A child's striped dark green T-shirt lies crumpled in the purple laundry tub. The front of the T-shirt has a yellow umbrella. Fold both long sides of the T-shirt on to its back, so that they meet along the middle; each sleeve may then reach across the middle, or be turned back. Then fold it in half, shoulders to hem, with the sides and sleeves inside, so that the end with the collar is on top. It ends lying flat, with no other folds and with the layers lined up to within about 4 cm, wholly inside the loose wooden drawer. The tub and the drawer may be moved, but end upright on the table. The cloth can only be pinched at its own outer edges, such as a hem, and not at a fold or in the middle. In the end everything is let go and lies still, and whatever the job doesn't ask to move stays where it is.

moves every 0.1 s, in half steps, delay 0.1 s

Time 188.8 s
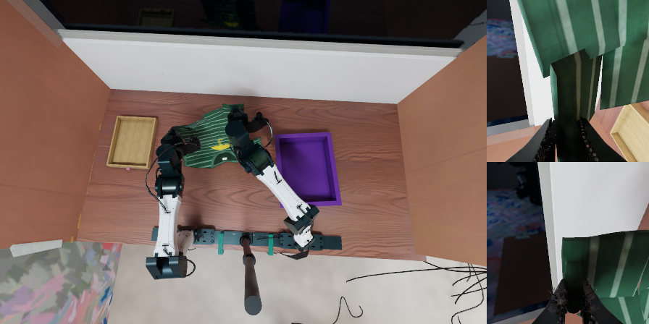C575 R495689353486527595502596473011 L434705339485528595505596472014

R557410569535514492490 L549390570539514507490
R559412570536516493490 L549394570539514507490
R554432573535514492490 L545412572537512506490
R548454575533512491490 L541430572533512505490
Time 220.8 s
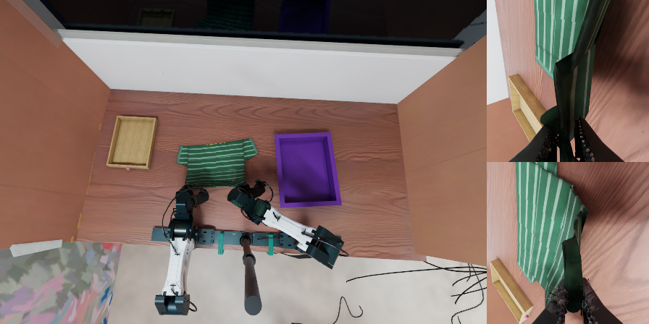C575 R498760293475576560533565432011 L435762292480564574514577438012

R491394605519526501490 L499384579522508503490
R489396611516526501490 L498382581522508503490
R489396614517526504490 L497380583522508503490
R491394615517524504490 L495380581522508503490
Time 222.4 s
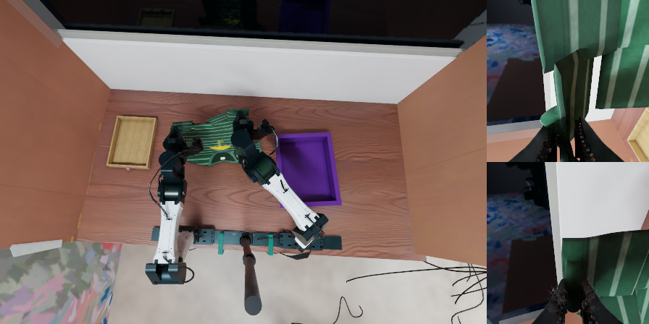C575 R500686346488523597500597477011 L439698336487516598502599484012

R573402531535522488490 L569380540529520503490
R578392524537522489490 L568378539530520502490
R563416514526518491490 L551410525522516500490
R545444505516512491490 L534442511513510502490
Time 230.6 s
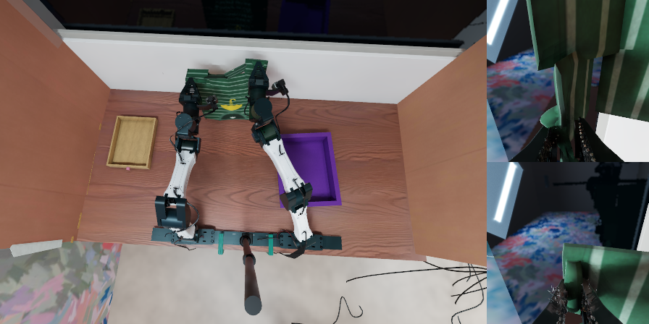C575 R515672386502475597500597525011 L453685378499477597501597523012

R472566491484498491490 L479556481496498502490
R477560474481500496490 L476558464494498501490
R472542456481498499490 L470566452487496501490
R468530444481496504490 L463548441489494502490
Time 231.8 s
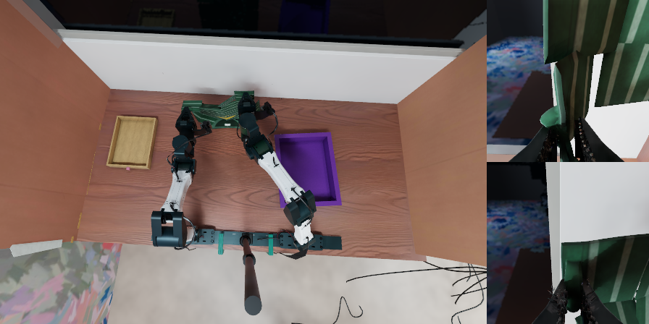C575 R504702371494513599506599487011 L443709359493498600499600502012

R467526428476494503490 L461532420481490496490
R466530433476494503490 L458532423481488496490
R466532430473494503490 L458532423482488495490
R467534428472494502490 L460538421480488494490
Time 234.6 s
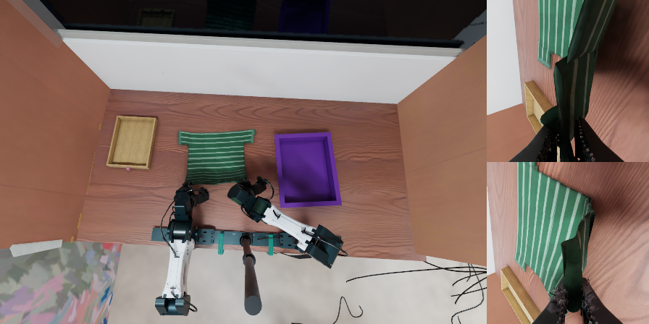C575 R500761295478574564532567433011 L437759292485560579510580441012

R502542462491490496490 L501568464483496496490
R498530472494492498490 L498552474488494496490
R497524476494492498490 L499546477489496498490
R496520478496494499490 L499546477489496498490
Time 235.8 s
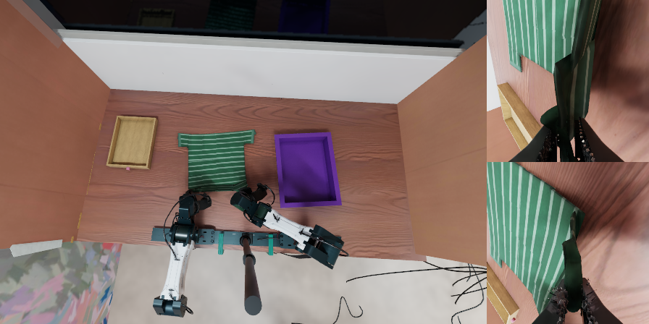C575 R501771287475578557538562431011 L438770285485568572512574433012

R497506491 L498528489494496498490
R496504492 L498528489494496498490
R496504492 L495528489494496498490
R496504492 L495528489494498498490
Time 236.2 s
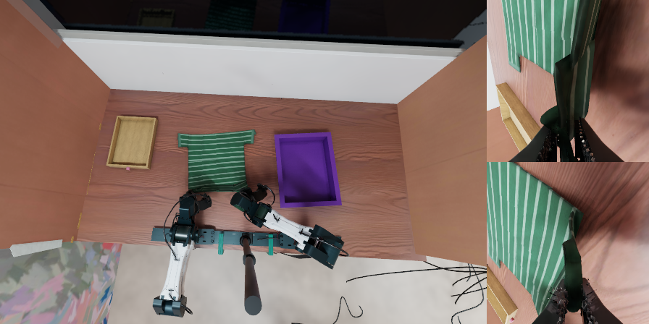C575 R501772287475579557538562431011 L439771285485568572513573433012

R497504493 L496522492
R499504494 L498512496
R499504497 L499506497
hold
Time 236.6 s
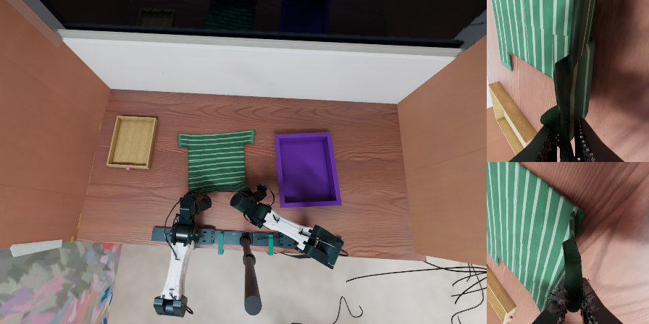C575 R501772286474579556539562431011 L438774284485570570514572432012

hold
hold
hold
hold
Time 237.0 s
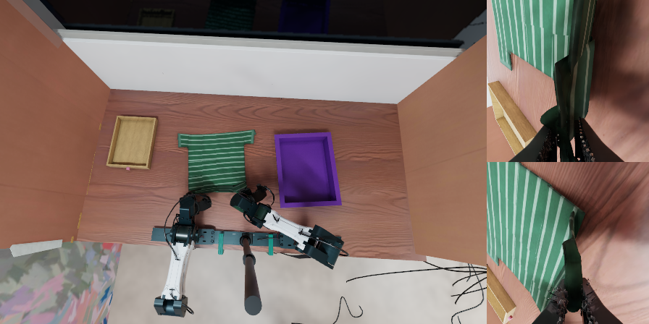C575 R500772286474579556539562431011 L438774283485570570514572432012

hold
hold
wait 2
R497470522504506501490 L494468523508500503490
R493438546508512503490 L491434545514500505490
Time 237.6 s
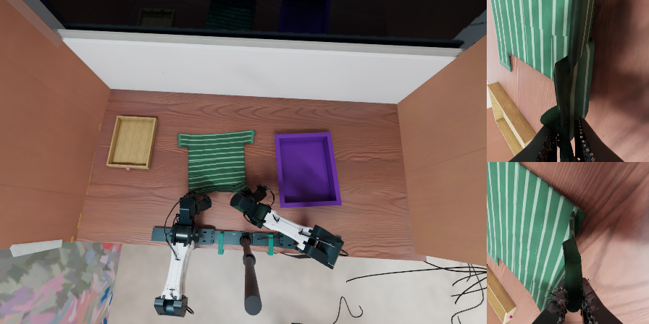C575 R501772286475579556539561431011 L438774284485570570514572432012

R484404569514518507490 L487404564518500505490
R476384588521520512490 L489382575524502504490
R483384595523524509490 L490378578525502505490
R489386601523526506490 L492380579524504504490
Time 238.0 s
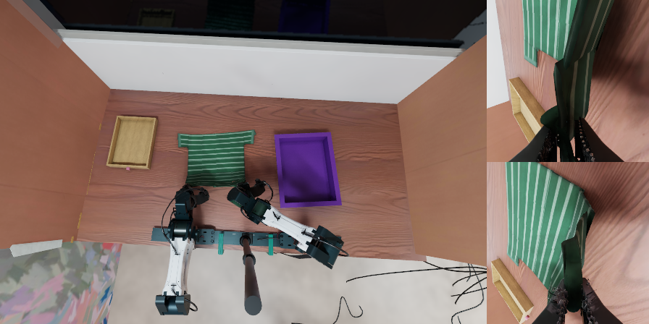C575 R498760293476576560534565432011 L435762292482564575514577438012

R487380610522528508490 L489380583521504505490
R488376616520528509490 L488378584521502505490
R489376619519526508490 L489376587523502506490
R490378617519524508490 L487374586524502504490
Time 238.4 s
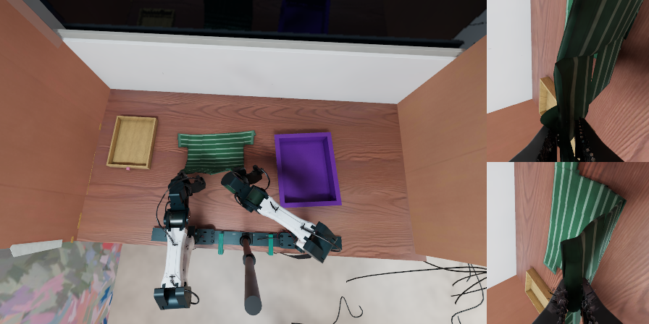C575 R494743308481570568524571434011 L433746304481557580512582445012

R494376615522518508490 L490374585524502504490
R499376611523512506490 L494372583524502504490
R515370605531510504490 L507370582531506504490
R524368599539512503490 L512370581538508504490
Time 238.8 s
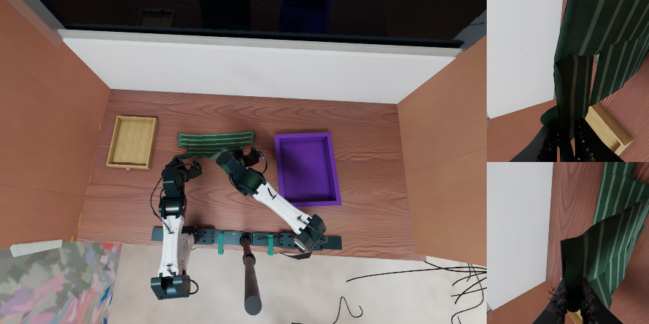C575 R491725325483563576514578439011 L432730317481549585509587452012

R535366594543512501490 L523372576540510506490
R539364595544514499490 L529374574537512506490
R545364594546516497490 L537374574537512506490
R549364592546516497490 L538374575538512504490
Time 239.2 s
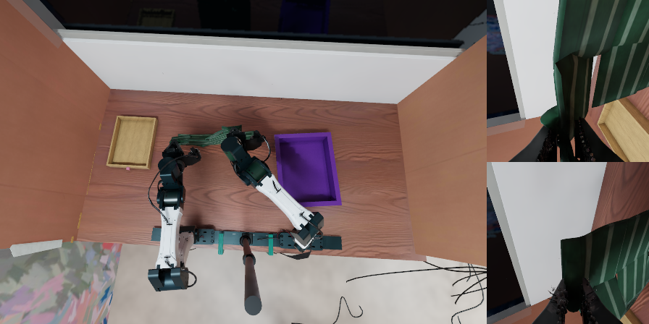C575 R493706340483544588507590456011 L433713329483531594505595470012

R552376587544516496490 L542384577537512503490
R556384585542516495490 L540392579535512505490
R558402581539516493490 L544404581532512503490
R559412577537516492490 L545412582530512502490
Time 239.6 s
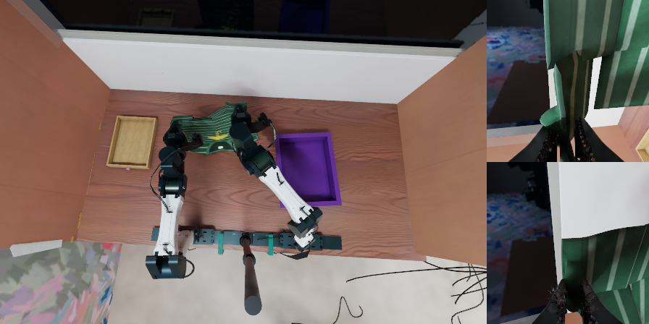C575 R498687353488522597502598478011 L438697342488512599502599488012

R557426573535516492490 L547422581530512502490
R554434569533514494490 L545430579528510502490
R544448552526512494490 L537446559522508500490
R540462554523510494490 L534456560522508500490
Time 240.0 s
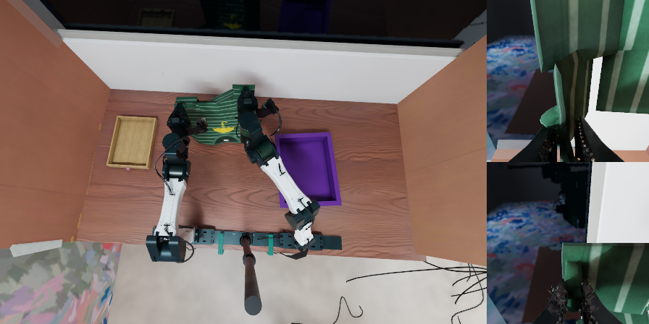C575 R505678365495504600501600496011 L444689355494498600500600502012

R536466561525508495490 L532460566522508500490
R534478567522506496490 L531474572519506501490
R530492566516506494490 L528490568514506500490
R523498562515502496490 L526496564514504500490
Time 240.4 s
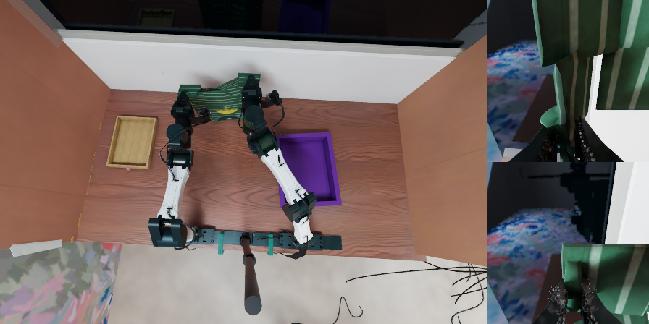C575 R509676375499493600501600507011 L447687365496490599500600510012

R521496558517502497490 L525496563516504499490
R519488540514500497490 L521490544513504499490
R518488537512500496490 L519492540511502498490
R518484534514500497490 L518484537513502499490
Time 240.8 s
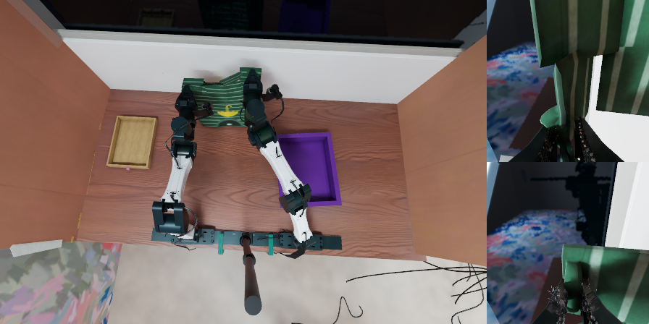C575 R510680383500489599502599511011 L448691374497487599499599513012

R518482534516502499490 L519484540516504499490
R518488527511502498490 L518488530510502500490
R517488524511500498490 L518490527508502498490
R518482520514496497490 L517484524510502500490
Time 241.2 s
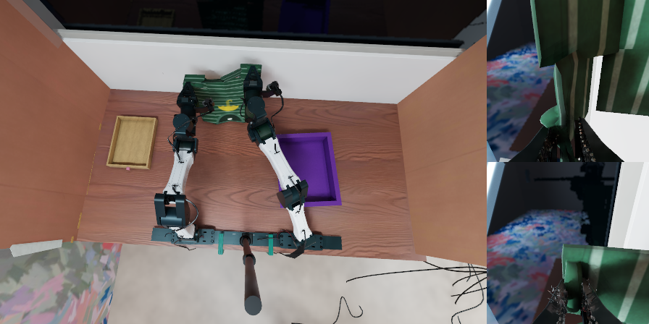C575 R510682388500485599502599515011 L448692379498484599499599516012

R520480521517496497490 L517482524511502498490
R520484521515496496490 L517488524510502500490
R516496523512496494490 L517488524508502498490
R513498523512496494490 L517488524508502498490
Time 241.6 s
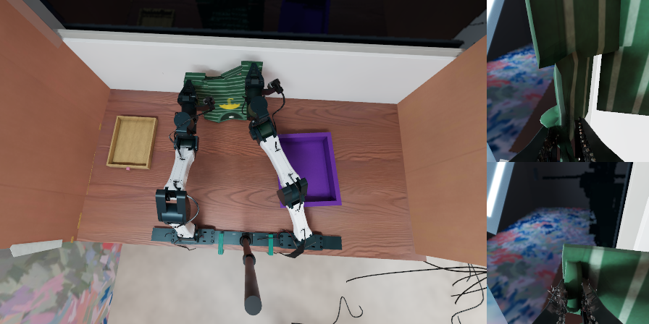C575 R511681390498479598502598521011 L449693381498482598499598518012

R512494521511496495490 L519484522511502498490
R514490515509498497490 L518482517509502497490
R514482507509498497490 L516482511508502498490
R515476503508500498490 L516478509508502498490
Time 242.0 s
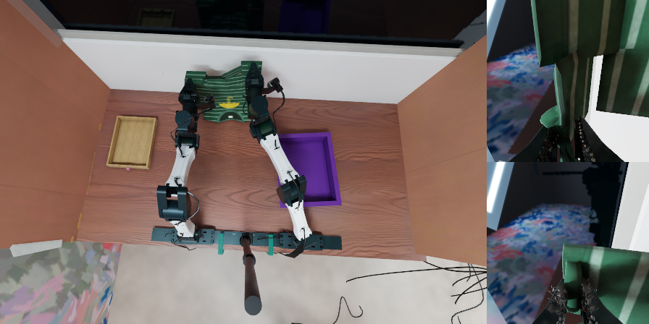C575 R511683393496477597502597523011 L449694383498481598499598519012

R517478504507500497490 L516478509508502498490
R517478504507500497490 L516478509508502498490
R517478504507502497490 L516480509507502497490
R515484503 L513486506
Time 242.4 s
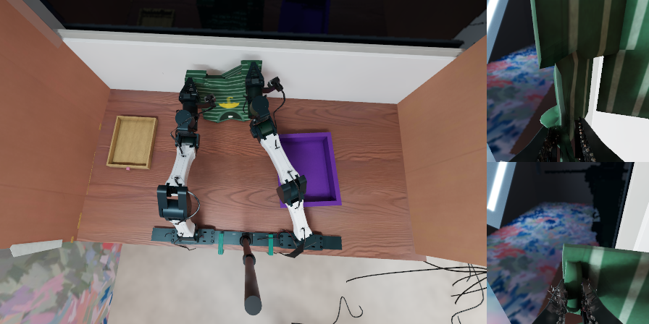C575 R512682393495475597502597525011 L450693384499479598499598521012

R508492503 L505492503
hold
hold
hold
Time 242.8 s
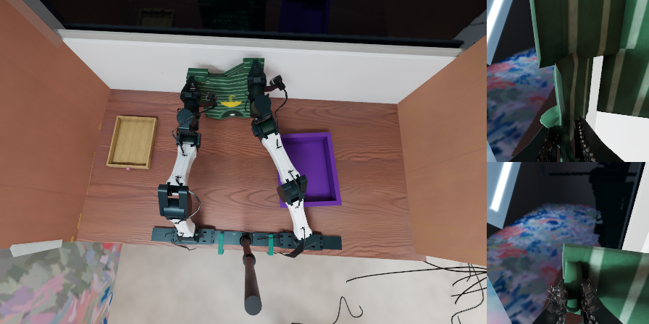C575 R513680393496474596503596526011 L451692384499478598500598522012

hold
hold
hold
hold
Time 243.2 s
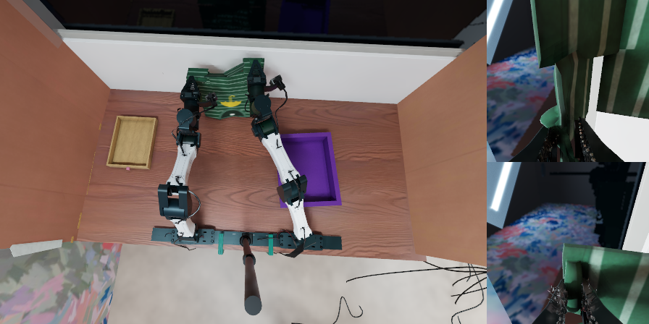C575 R513680393496474596504596527011 L451692384499478598500598522012

hold
hold
hold
hold
hold
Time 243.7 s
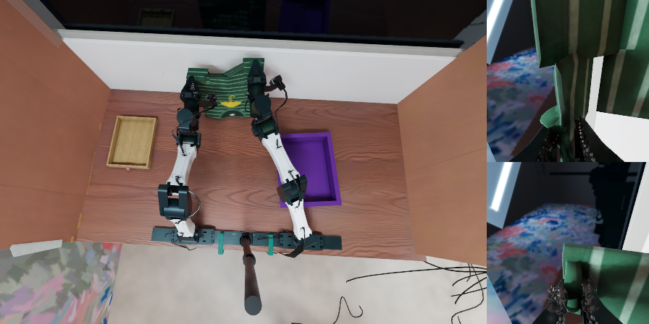C575 R513680393496474596504596527011 L451692385499478598501598522012

hold
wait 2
R501506481494502501490 L500500483497500501490
R501508464489504502490 L501502464494500501490
R503510446484506501490 L499502448492500502490
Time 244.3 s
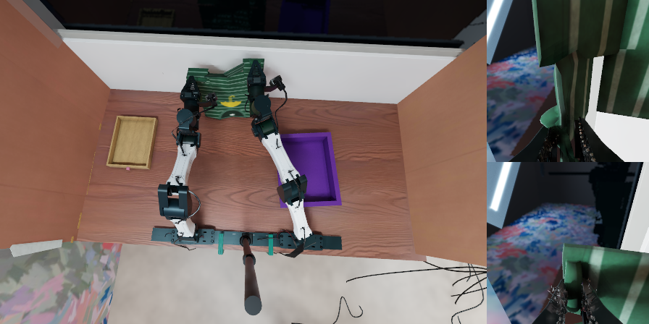C575 R513683394496476597505597524011 L451692384499479598501598521012

R507478427490508508490 L498496433492500502490
R504454413493508510490 L499480424494500501490
R505452411495508511490 L500480422494500501490
R507468415490506510490 L499492424493500500490
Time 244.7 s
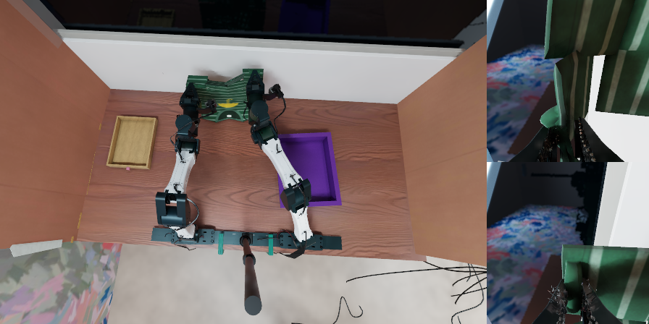C575 R512687387498485599507599515011 L451693377499484599500599516012

R507488420487504508490 L498502426490500500490
R503498422485504507490 L496510424487498501490
R498500421484502506490 L493512425488498499490
R495504419481502506490 L490516423488498499490
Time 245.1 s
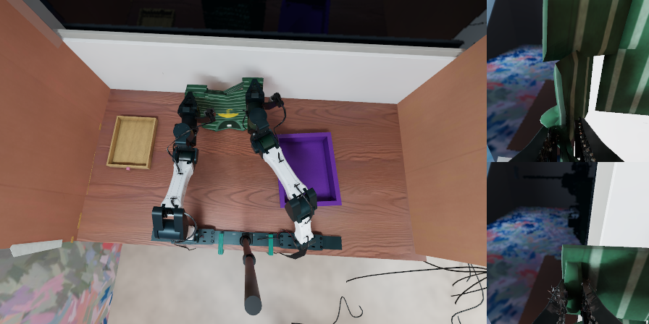C575 R512688377499494600507600506011 L450694367499489599500599511012

R495504419480500508490 L488524422486498500490
R500496437489502509490 L489520442490498500490
R499498446490502510490 L486520449493496500490
R498508450488502506490 L484530453491496499490
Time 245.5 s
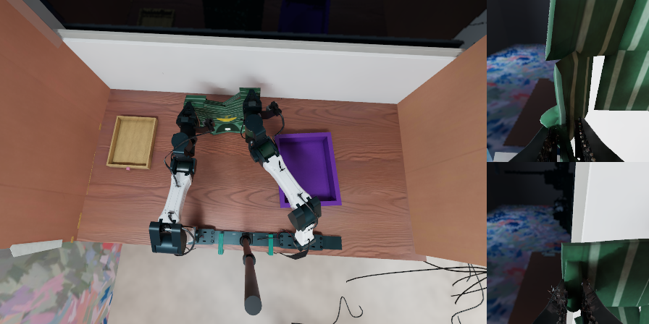C575 R510691368498504600507600496011 L450696358499495600500600505012

R495514451487500505490 L482536451488496499490
R498502457493502507490 L486524461493496500490
R503496461494502508490 L484518467493496500490
R503496463495502507490 L481522468493494500490
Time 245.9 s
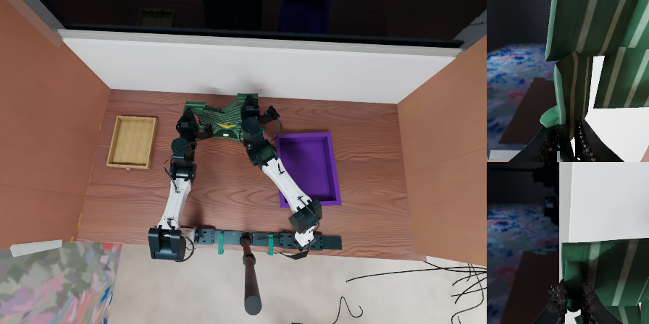C575 R508695365497512599506599489011 L449699354499499600500600501012

R502498462495502507490 L480524469493494500490
R501498464497502505490 L480524469496494499490
R501498464497502505490 L479524471496494499490
R502498465495502504490 L479524471493494500490
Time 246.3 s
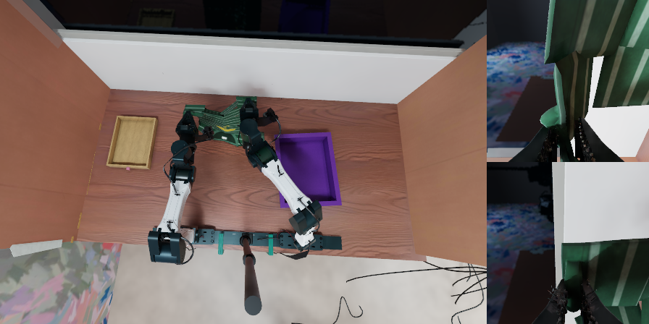C575 R506697363496515599506599486011 L448701352497501600500600499012

R504498466495502504490 L479518471496496499490
R504492469 L482514473
R508486471 L486514478
R509486472 L489512480
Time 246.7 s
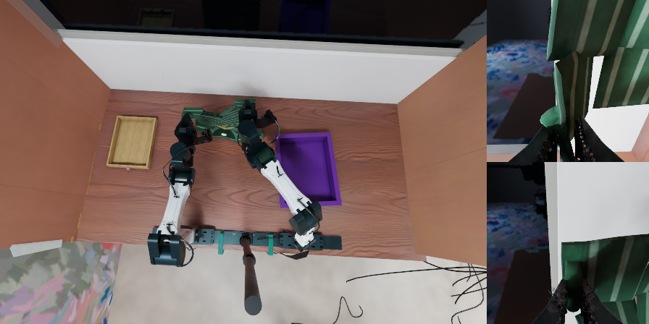C575 R505698362495517598506598483011 L446703350496502600500600498012

R511486474 L491510482
R511486474 L491510482
R511486474 L491510482
R508484478 L493506485
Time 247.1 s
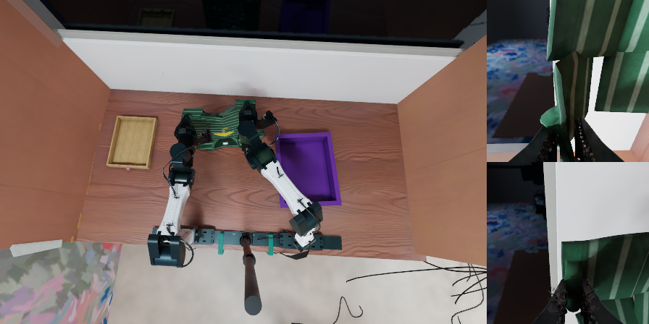C575 R506698360496518598505598483011 L446704349495503600500600497012

R506490487 L496504492
R502500497 L498506496
R500508500 L498506499
R499508502 L500504500
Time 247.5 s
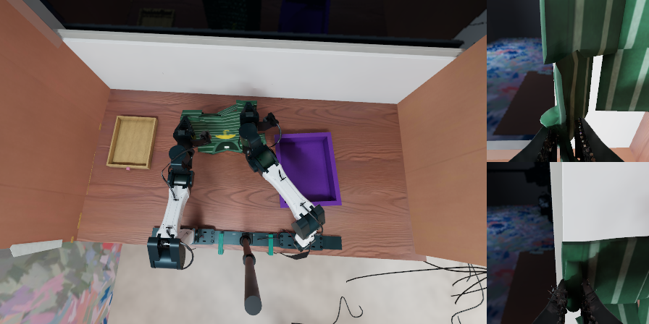C575 R507696358497516599503599484011 L445704348495503600500600497012

R499506502
hold
R497504501
R497502501
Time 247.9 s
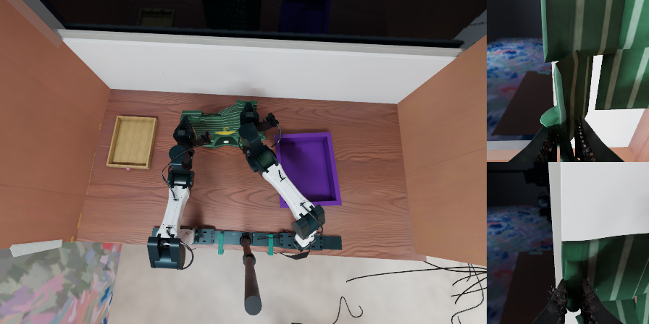C575 R507696358497517599504599483011 L445704348495503600500600497012

R499502502
hold
hold
hold
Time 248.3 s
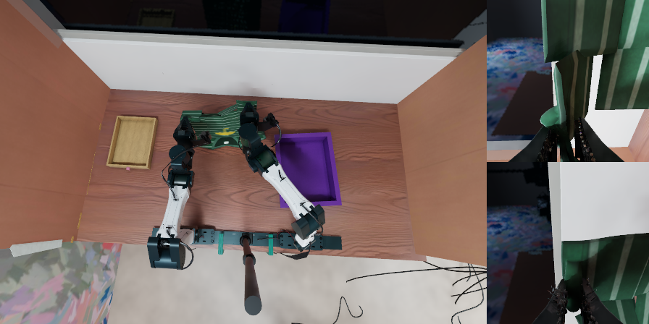C575 R507696358497517599504599483011 L445704348495503600500600497012

hold
hold
hold
hold
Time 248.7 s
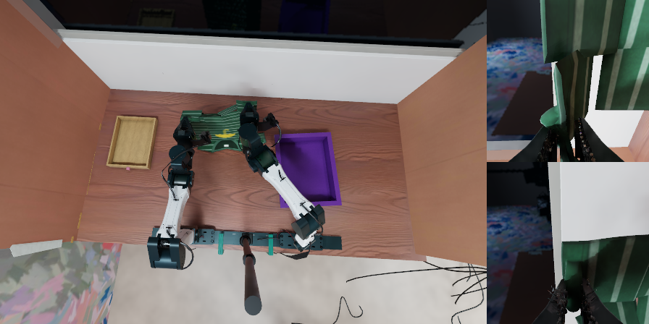C575 R507696358497517599504599483011 L445704348495503600500600497012

hold
hold
hold
hold
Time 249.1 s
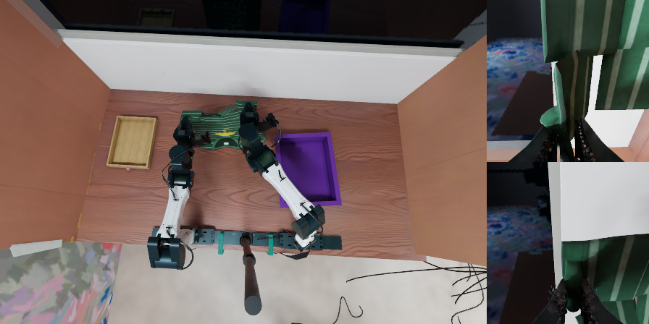C575 R507696358497517599504599483011 L445704348495503600500600497012

hold
hold
hold
hold
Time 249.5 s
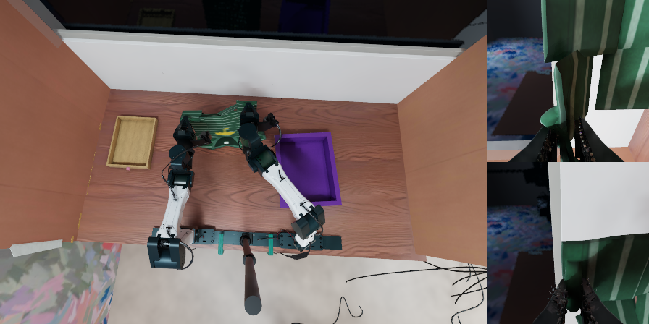C575 R507696358497517599504599483011 L445704348495503600500600497012

hold
hold
hold
hold
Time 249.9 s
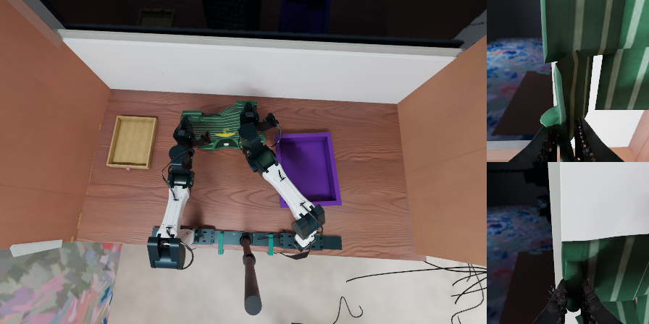C575 R507696358497517599504599483011 L445704348495503600500600497012

hold
hold
hold
hold
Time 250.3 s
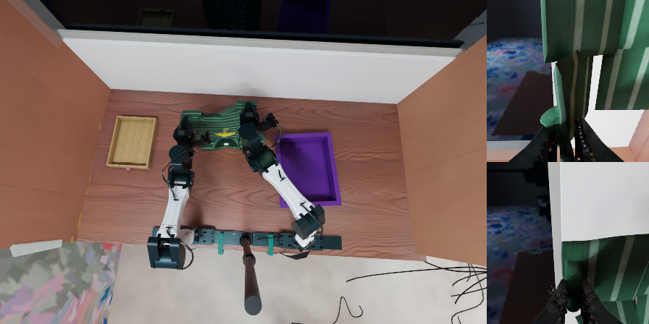C575 R507696358497517599504599483011 L445704348495503600500600497012

hold
hold
hold
hold
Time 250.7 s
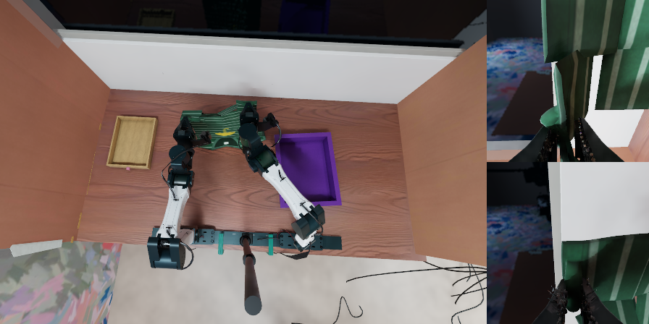C575 R507696358496517599504599483011 L445704348495503600500600497012

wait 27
R505474479504500501490 L505474482
R510446458507502500490 L511450464502502501490
R516422438512502501490 L514414449509502501490
R523392421518504502490 L518392442514504500490
R531378412520506502490 L519398440514504500490
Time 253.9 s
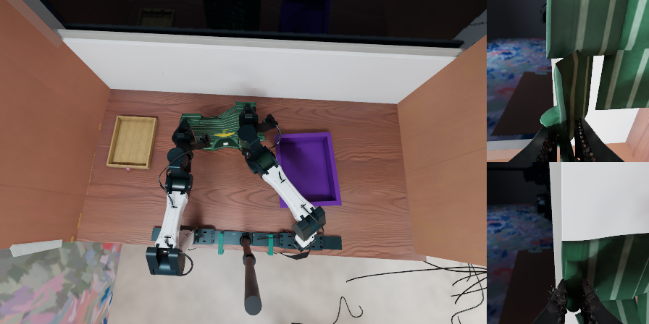C575 R506693355496516599504599484011 L446699342496506600500600494012

R536388413518508498490 L518410442512504501490
R531412419514508497490 L516424445507502500490
R528428424512508496490 L512432447507502500490
R526436423511508495490 L510436446507500500490
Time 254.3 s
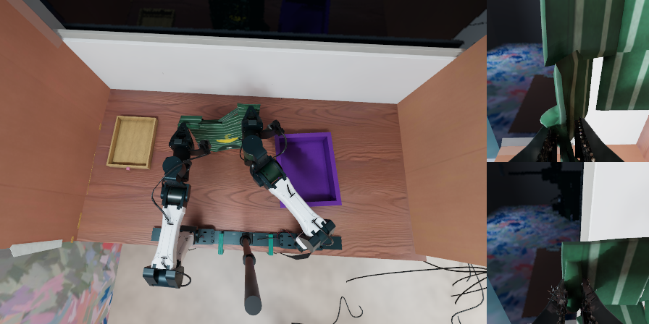C575 R508677344497507600501600493011 L449686332499502600500600498012

R527440422511508495490 L509440445507500500490
R527444422511508495490 L509442445507500500490
R529450423509508494490 L507442444507500500490
R525474447505508493490 L505458465
